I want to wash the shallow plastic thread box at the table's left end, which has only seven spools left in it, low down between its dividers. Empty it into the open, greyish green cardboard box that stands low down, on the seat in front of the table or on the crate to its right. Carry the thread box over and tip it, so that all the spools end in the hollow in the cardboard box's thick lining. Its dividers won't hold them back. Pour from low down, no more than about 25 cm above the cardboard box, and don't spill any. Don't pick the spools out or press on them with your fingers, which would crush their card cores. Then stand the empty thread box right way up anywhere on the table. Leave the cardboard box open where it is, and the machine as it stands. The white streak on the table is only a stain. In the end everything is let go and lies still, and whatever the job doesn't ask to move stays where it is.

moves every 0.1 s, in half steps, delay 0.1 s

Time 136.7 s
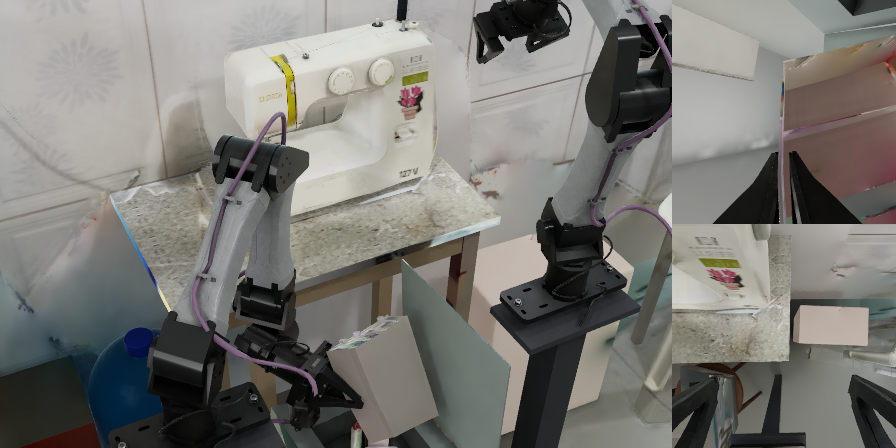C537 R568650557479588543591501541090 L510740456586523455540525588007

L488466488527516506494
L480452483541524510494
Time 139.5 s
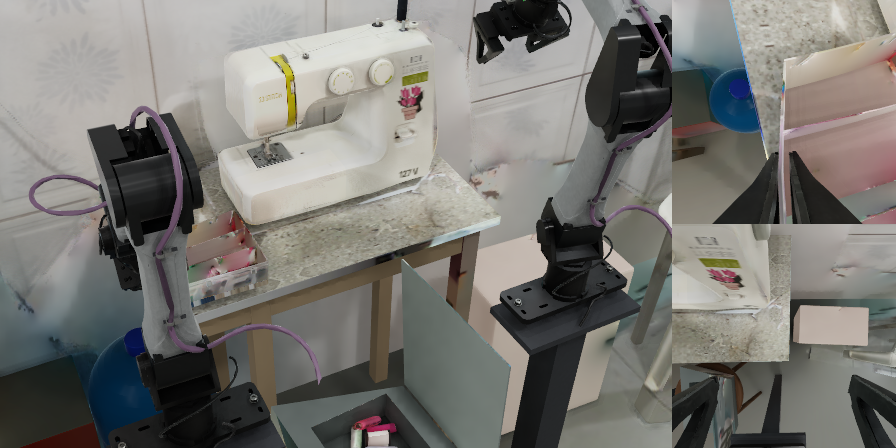C537 R568650557479588543591501541090 L431718506501577564596481522007

L460496537521494523494
L466500527515494520494
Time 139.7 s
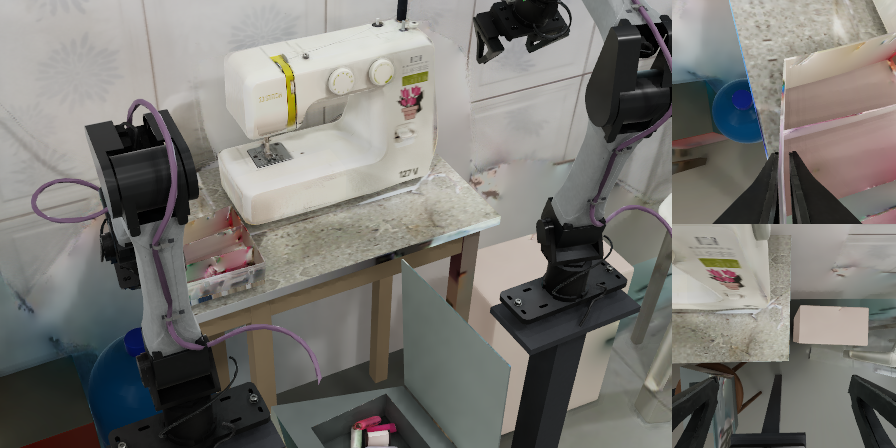C537 R568650557479588543591501541090 L429719508499574568596482521007

L469498520512494518494
L470496514508494517494
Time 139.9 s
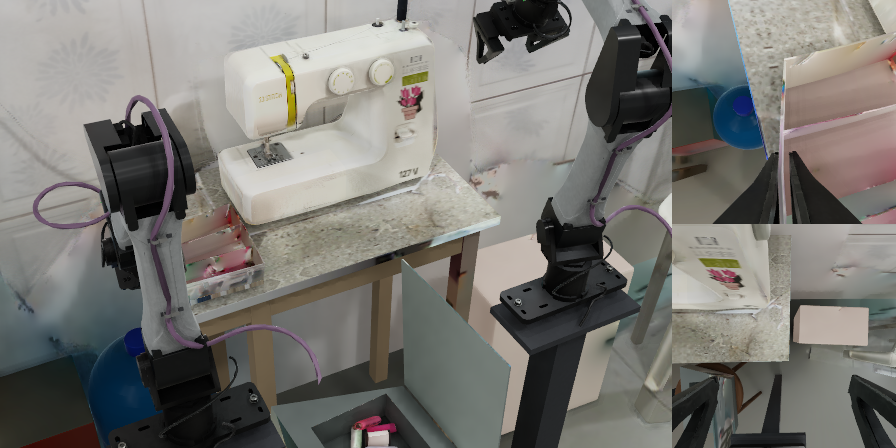C537 R568650557479588543591501541090 L429720510498572570596483520007

L472494510506494515494
L473494508504492515494
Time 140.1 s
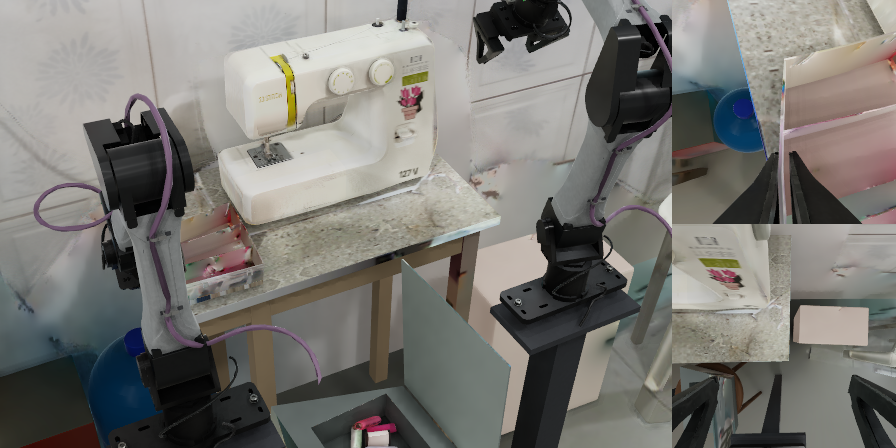C537 R568650557479588543591501541090 L429720510498571570597483520007

L473494508504492515494
L473494508504492515494
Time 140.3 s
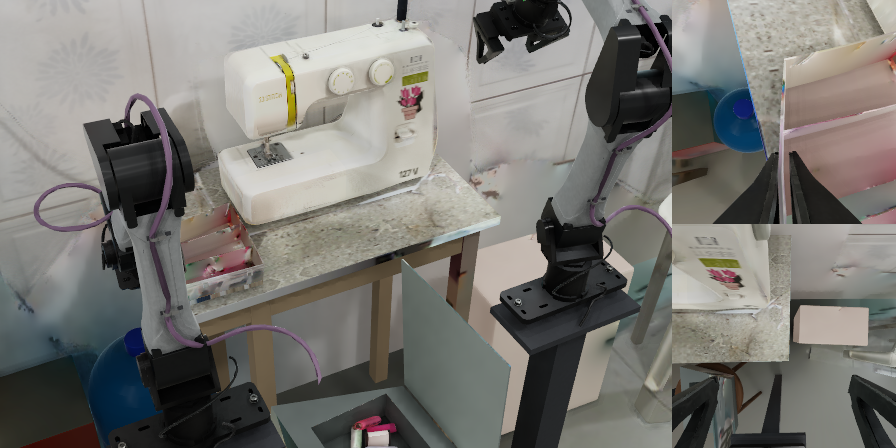C537 R568650557479588543591501541090 L429720510498571571597483520007

L475494506504494513494
L481492505503494510494
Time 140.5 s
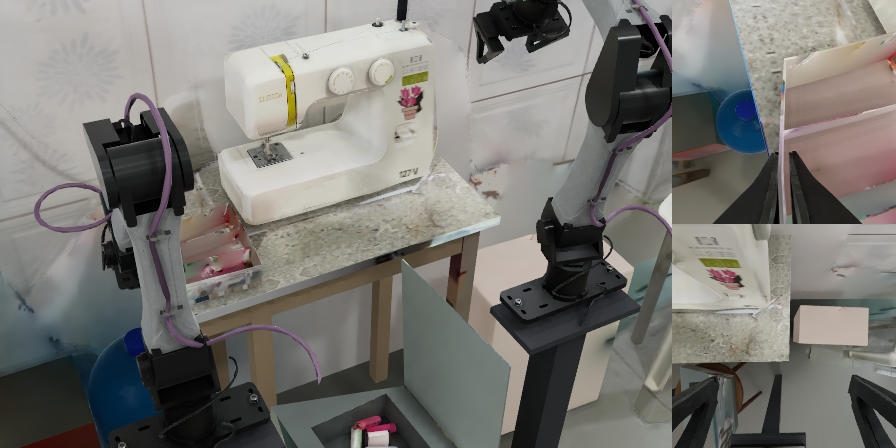C537 R568650557479588543591501541090 L428720511496570571597485521007

L485492506503496508494
L491494505
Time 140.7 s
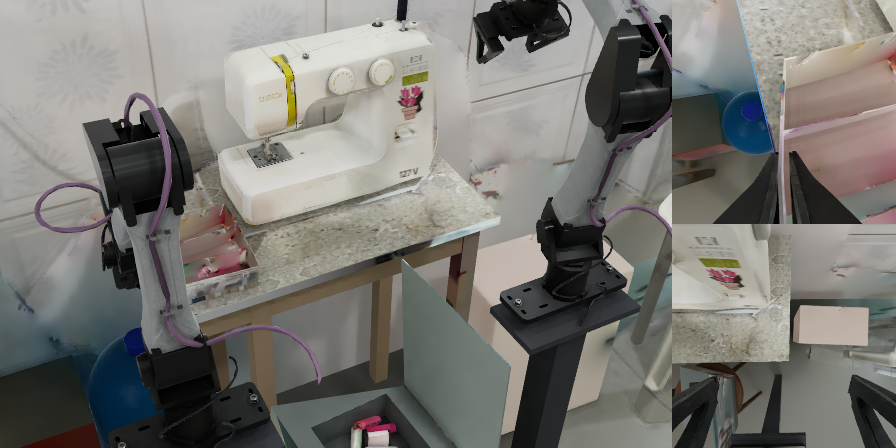C537 R568650557479588543591501541090 L426720511493570571597487522007

L493492505
L493494505
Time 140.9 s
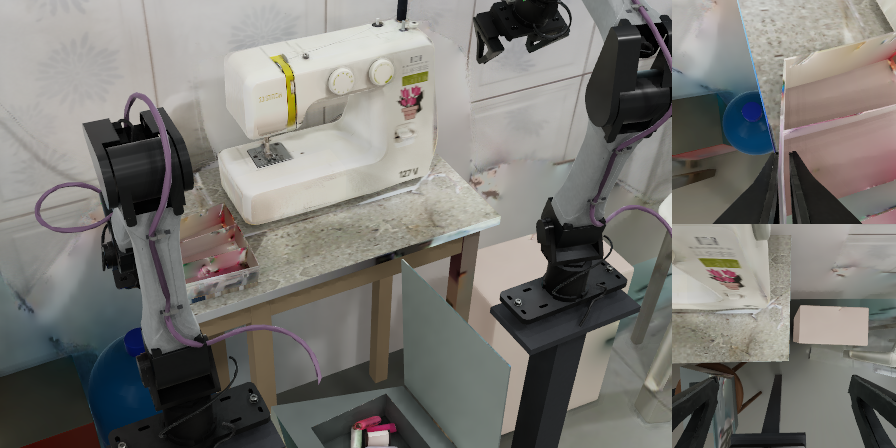C537 R568650557479588543591501541090 L426720511493570571597488522007

L495494503
L495496503
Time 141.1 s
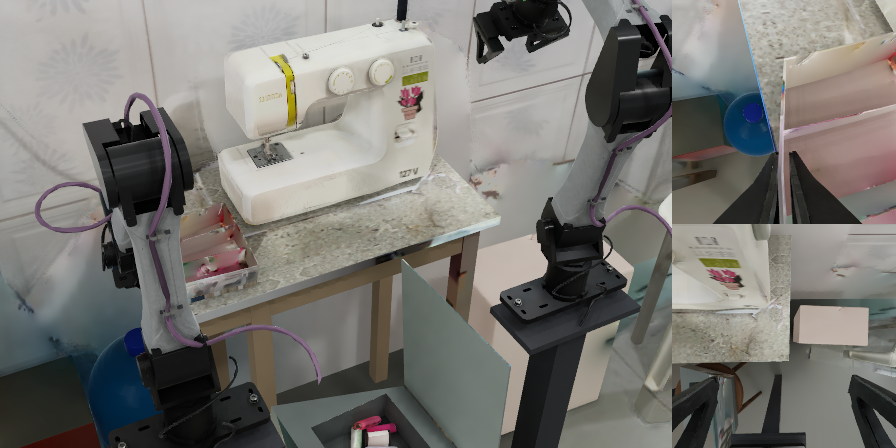C537 R568650557479588543591501541090 L426720511492570571597488522007

hold
hold
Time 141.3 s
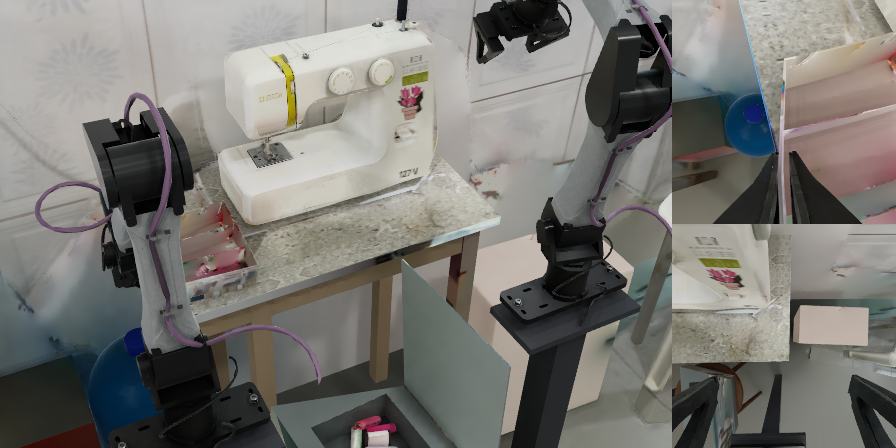C537 R568650557479588543591501541090 L426720511492569572597489522007

hold
hold
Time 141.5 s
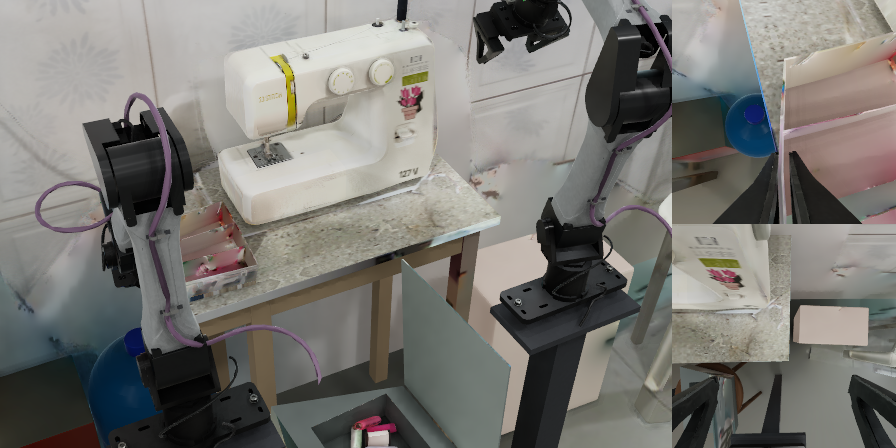C537 R568650557479588543591501541090 L425720511491569572597489522007

L500498500500500500527
L500500500500500500527
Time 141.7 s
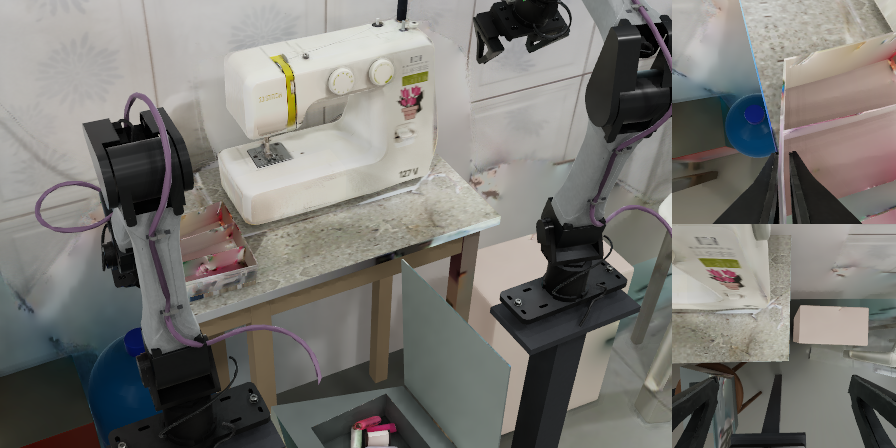C537 R568650557479588543591501541090 L425720511491569572597489523009

L502500500500502498520
L508498503
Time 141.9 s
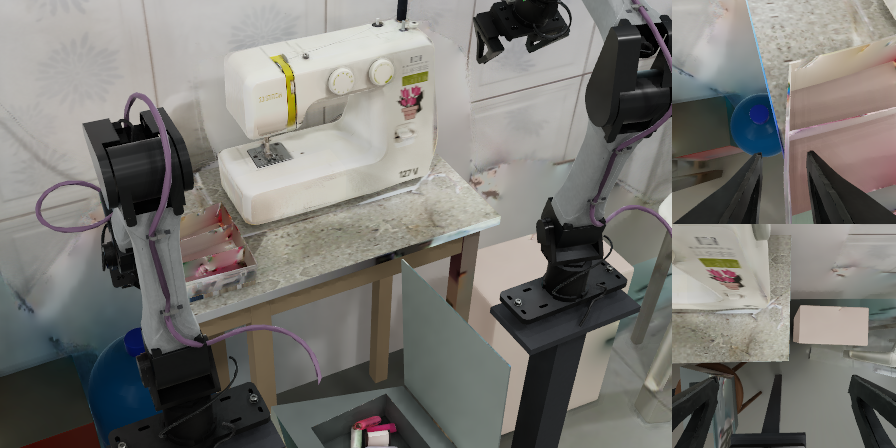C537 R568650557479588543591501541090 L424720511489569571597491524032

L510500501501504494500
L510500501501502494500
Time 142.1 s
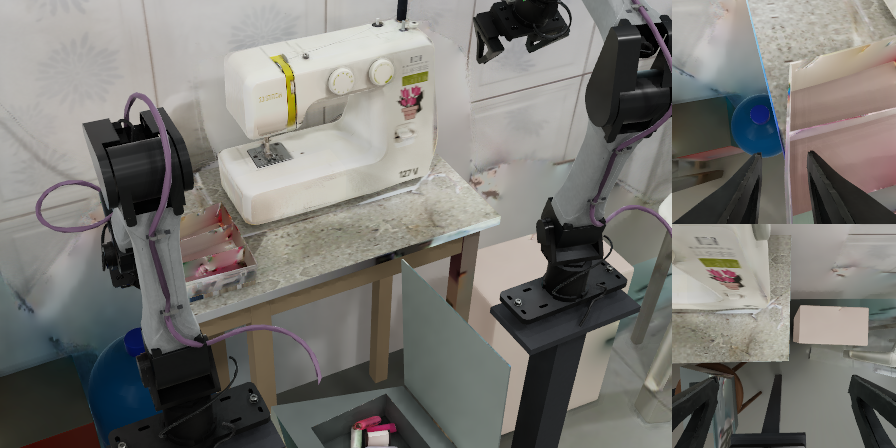C537 R568650557479588543591501541090 L424720511488569571597492524032

L509486495
L508474487
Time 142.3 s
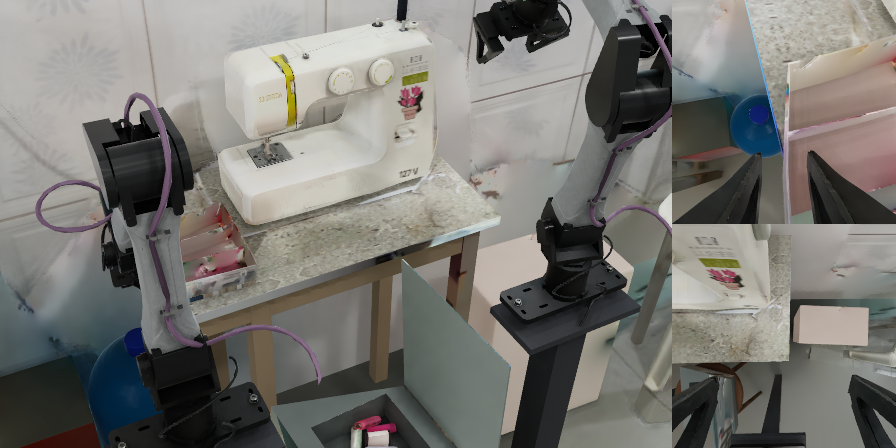C537 R568650557479588543591501541090 L425720511489569571597491523032

L506438471
L504410456
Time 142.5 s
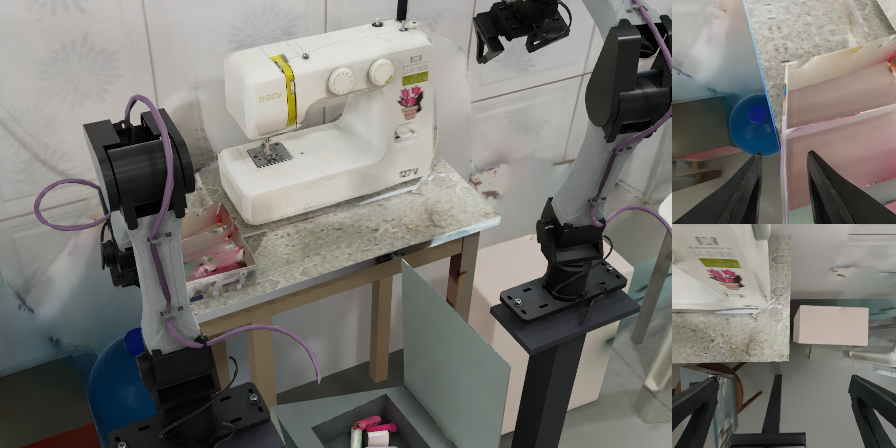C537 R568650557479588543591501541090 L425717510490569572597490523032

L507402426
L512412403493504495500
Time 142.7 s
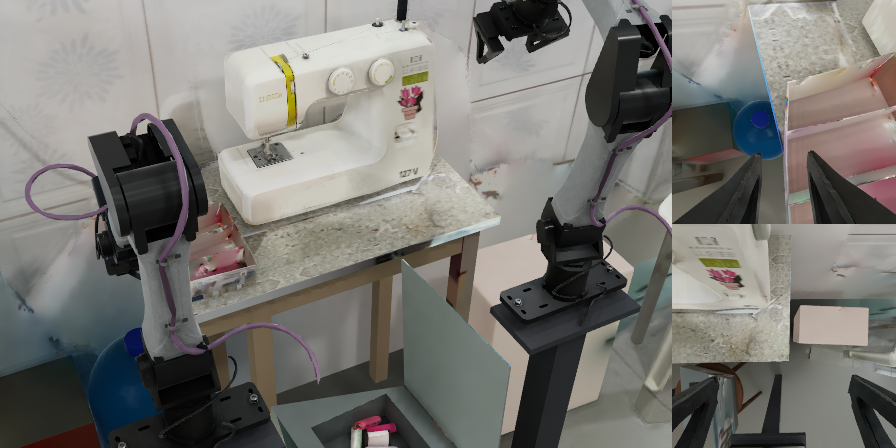C537 R568650557479588543591501541090 L424708508488566574597491524032

L516444401487504494500
L523468412483506491500
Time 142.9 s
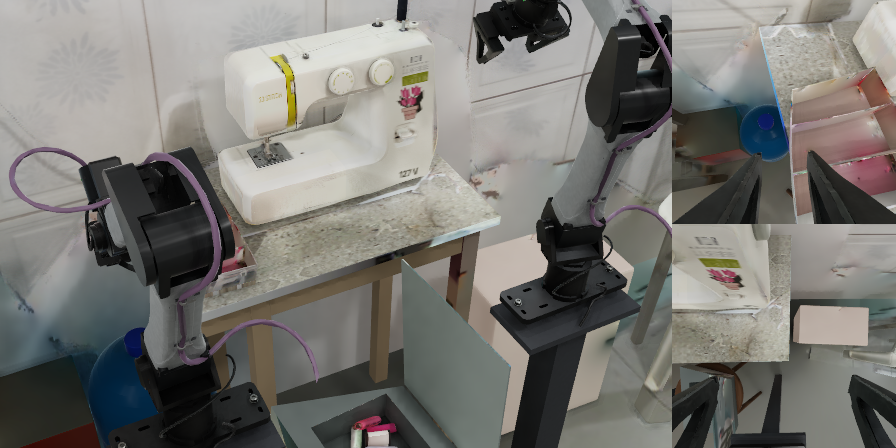C537 R568650557479588543591501541090 L422698501486563576596491525032

L526498443483508489500
L523508465485508490500
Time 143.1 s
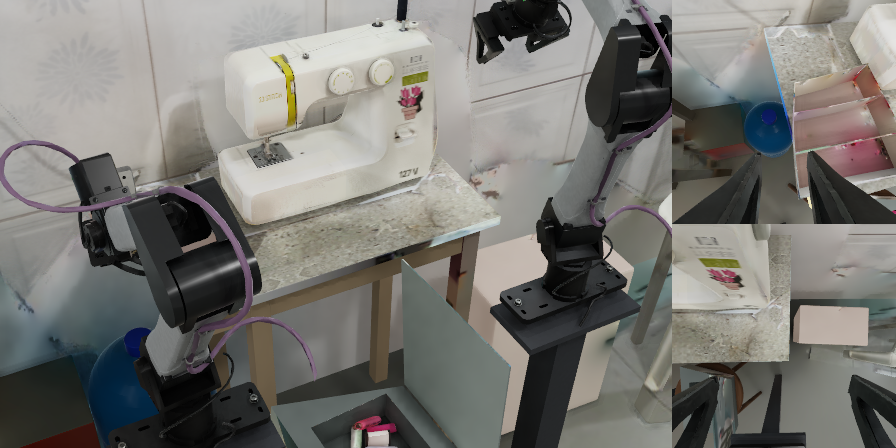C537 R568650557479588543591501541090 L423695495486565575596492525032

L518508485491506493500
L511500494495504495500
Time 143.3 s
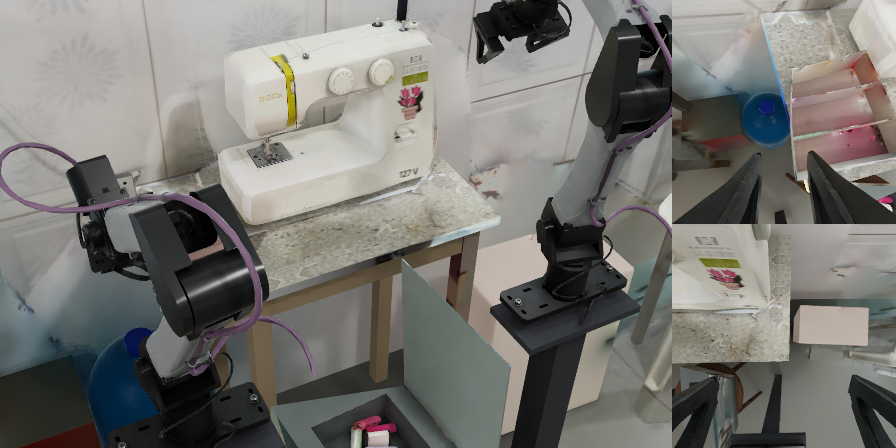C537 R568650557479588543591501541090 L424697493489568572596490524032

L506492499
L504490501
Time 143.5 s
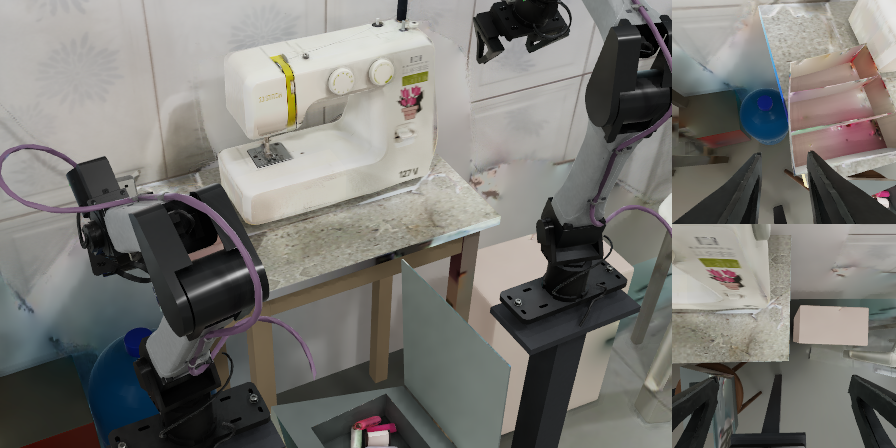C537 R568650557479588543591501541090 L425697492490570571596490524032

L504490503
L502494502
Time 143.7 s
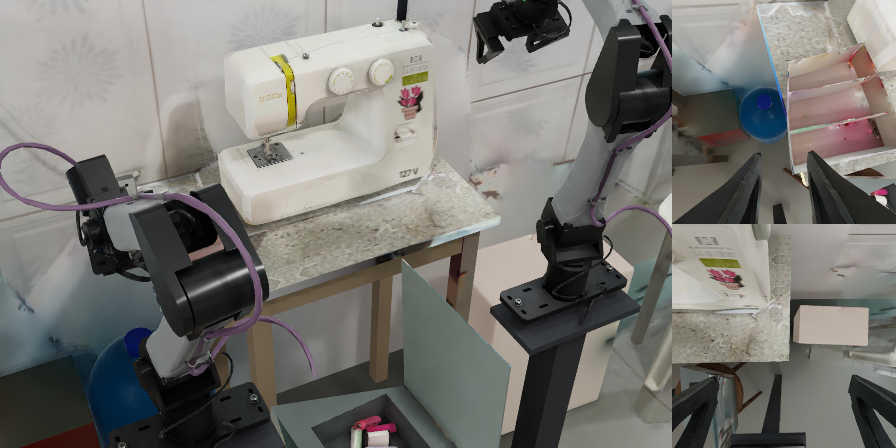C537 R568650557479588543591501541090 L425697492491570571597489524032

L502496500
hold
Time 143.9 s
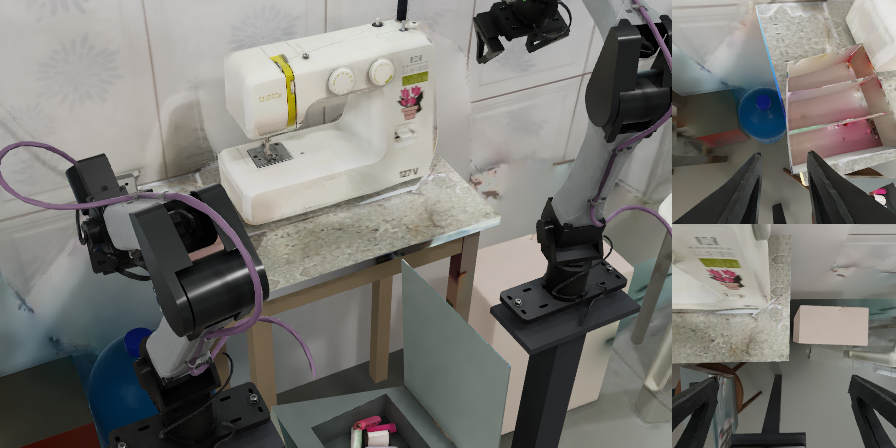C537 R568650557479588543591501541090 L425697492491570571597489523032

L500496502
hold
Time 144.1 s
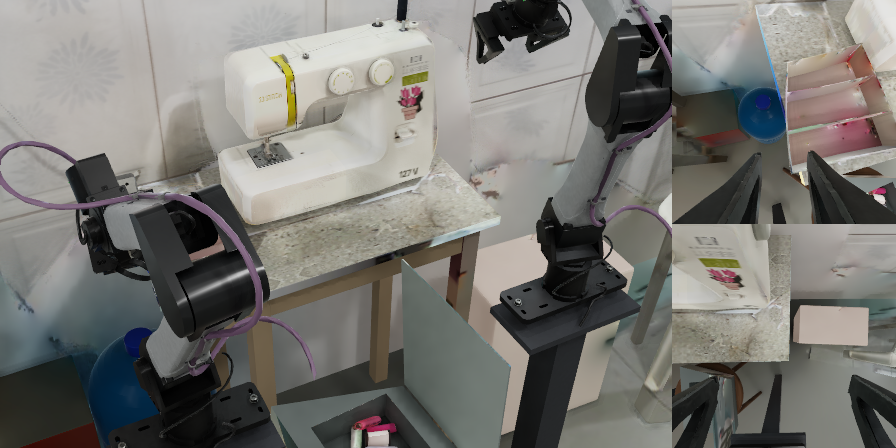C537 R568650557479588543591501541090 L425696492491570571597489523032

hold
hold
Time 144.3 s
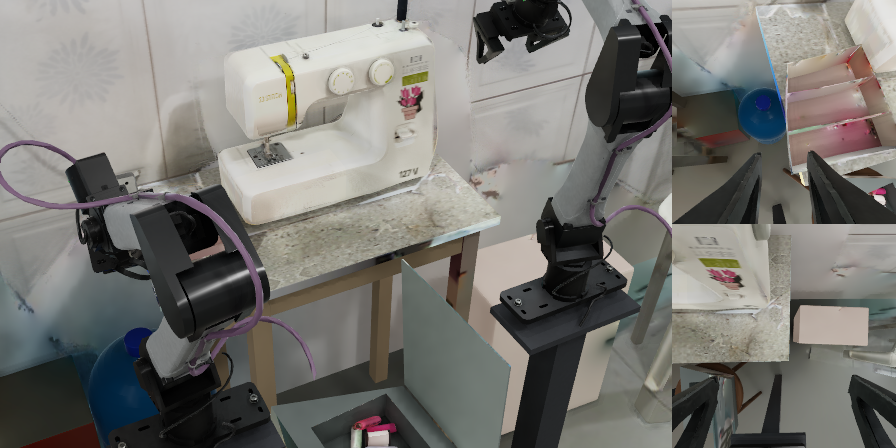C537 R568650557479588543591501541090 L425696492491570571597489523032

hold
hold
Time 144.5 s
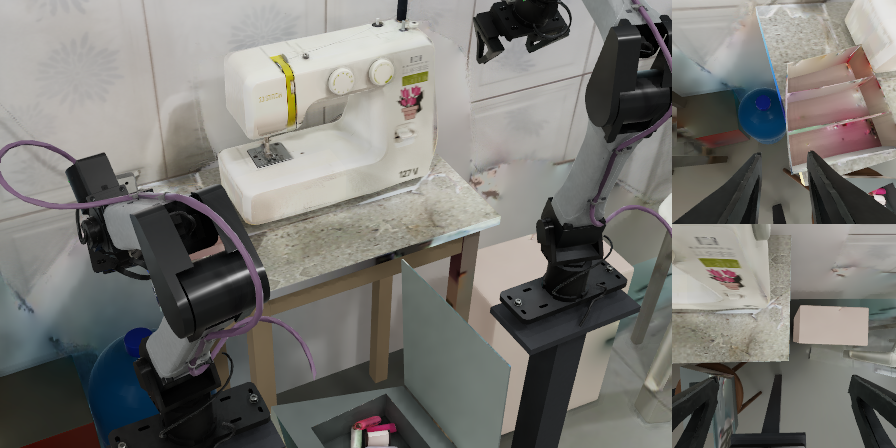C537 R568650557479588543591501541090 L425696492491570571597489523032

hold
hold
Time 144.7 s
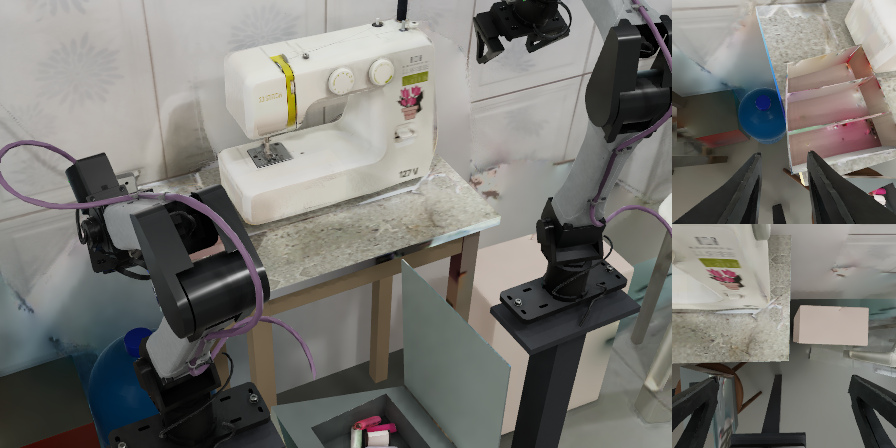C537 R568650557479588543591501541090 L425696492491570571597489523032

hold
hold
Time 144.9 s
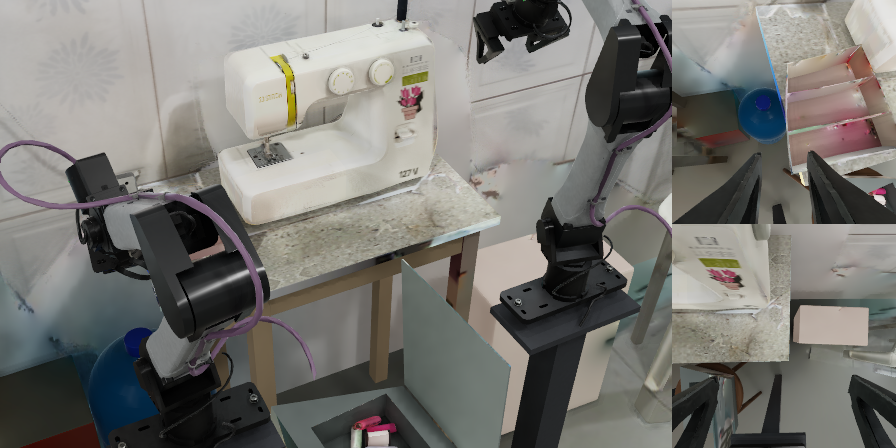C537 R568650557479588543591501541090 L425696492491570571597489523032

hold
hold
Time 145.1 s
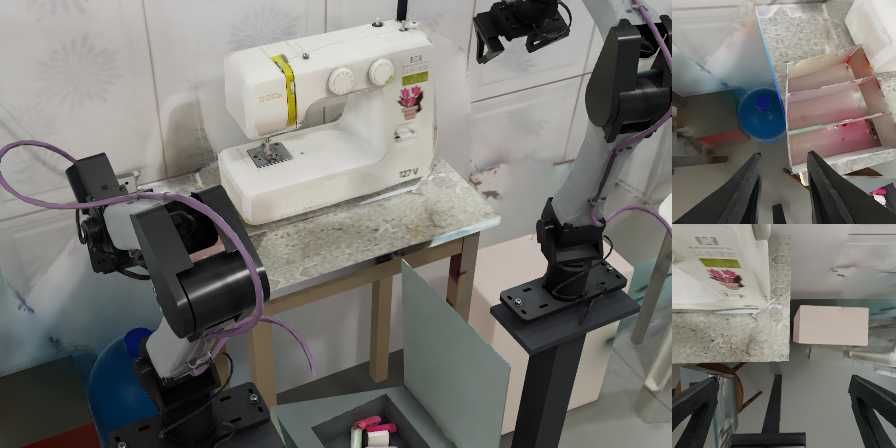C537 R568650557479588543591501541090 L425696492491570571597489523032

hold
hold
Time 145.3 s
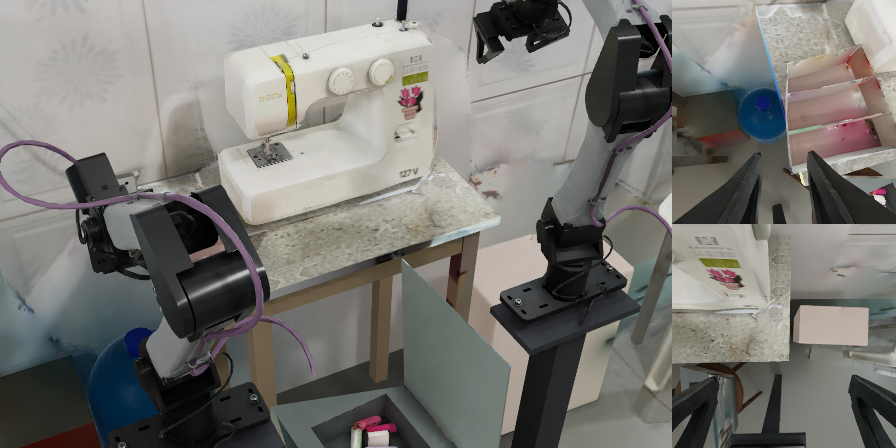C537 R568650557479588543591501541090 L425696492491570571597489523032

done
